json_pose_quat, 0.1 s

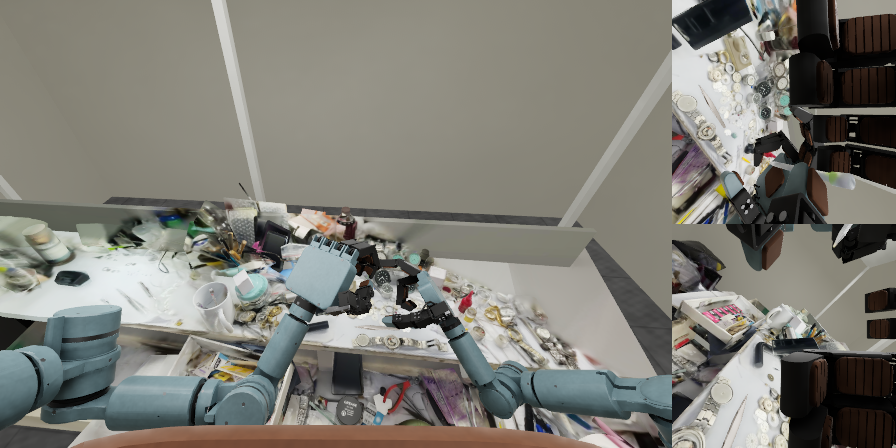R 424 -100 186, -16 89 -42, -96 -24 -12, 99, tips -76 -56 119, -103 -168 115, -80 -182 111, -14 -81 62, 5 -92 52. L 419 -64 273, 27 -55 -79, 90 -15 42, 7, tips -71 86 96, -67 102 100, -43 106 97, -12 83 62, 8 92 53. Base. Camera 57 0 698, 78 1 -63, 1 -100 -1
{"right": {"position": [0.424, -0.100, 0.186], "rotation": [0.371, -0.684, 0.495, 0.388], "gripper": 0.099, "thumb": [-0.076, -0.056, 0.119], "index": [-0.103, -0.168, 0.115], "middle": [-0.080, -0.182, 0.111], "ring": [-0.014, -0.081, 0.062], "little": [0.005, -0.092, 0.052]}, "left": {"position": [0.419, -0.064, 0.273], "rotation": [0.321, 0.754, 0.569, -0.060], "gripper": 0.007, "thumb": [-0.071, 0.086, 0.096], "index": [-0.067, 0.102, 0.100], "middle": [-0.043, 0.106, 0.097], "ring": [-0.012, 0.083, 0.062], "little": [0.008, 0.092, 0.053]}, "base": [0.000, 0.000, 0.000]}

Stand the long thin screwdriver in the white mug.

{"right": {"gripper": 0.101, "little": [0.005, -0.092, 0.053]}, "left": {"position": [0.419, -0.064, 0.275], "rotation": [0.321, 0.755, 0.569, -0.060], "gripper": 0.005}}
